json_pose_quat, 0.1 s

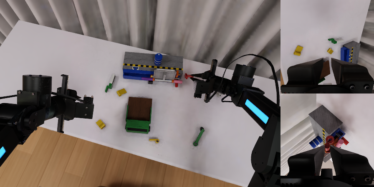R 544 -138 92, 42 76 -49, -67 -10 -73, 10. L 323 252 183, 52 -15 -84, 85 0 52, 15. Camera 149 6 763, 38 7 -92, 20 -98 0
{"right": {"position": [0.544, -0.138, 0.092], "rotation": [0.504, -0.742, 0.443, 0.016], "gripper": 0.010}, "left": {"position": [0.323, 0.252, 0.183], "rotation": [0.244, 0.692, 0.664, 0.139], "gripper": 0.015}}

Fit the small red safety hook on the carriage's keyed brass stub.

{"right": {"position": [0.544, -0.124, 0.089], "rotation": [0.506, -0.732, 0.455, 0.022], "gripper": 0.000}, "left": {"position": [0.312, 0.291, 0.197], "rotation": [0.279, 0.583, 0.735, 0.205]}}
